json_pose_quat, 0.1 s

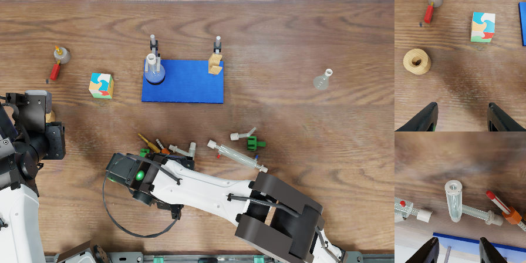R 239 64 68, 47 -24 -85, 17 97 -18, 34. L 284 333 196, 64 0 -77, 0 -100 -1, 41. Camera 31 33 906, 32 -1 -95, -1 -100 1
{"right": {"position": [0.239, 0.064, 0.068], "rotation": [0.254, 0.058, 0.959, -0.111], "gripper": 0.034}, "left": {"position": [0.284, 0.333, 0.196], "rotation": [0.003, -0.941, 0.001, -0.339], "gripper": 0.041}}

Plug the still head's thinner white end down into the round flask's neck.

{"right": {"position": [0.239, 0.055, 0.056], "rotation": [0.243, 0.049, 0.960, -0.129], "gripper": 0.032}}
